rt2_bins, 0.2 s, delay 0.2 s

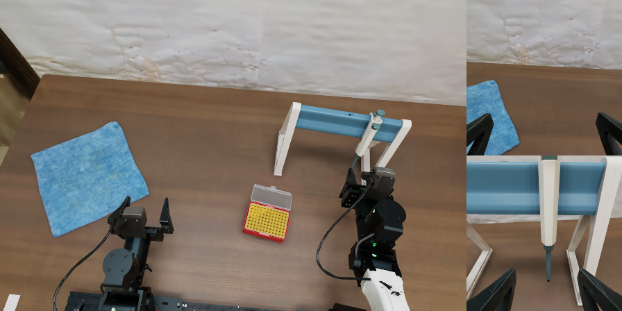R 356 -286 201, 96 -9 -25, -10 -100 -1, 60. L 242 253 179, 100 2 -8, 2 -100 6, 96. Camera 21 32 918, 45 2 -89, 8 -100 2

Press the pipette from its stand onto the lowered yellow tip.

0 133 126 130 129 129 127 99 128 128 128 128 128 128 0
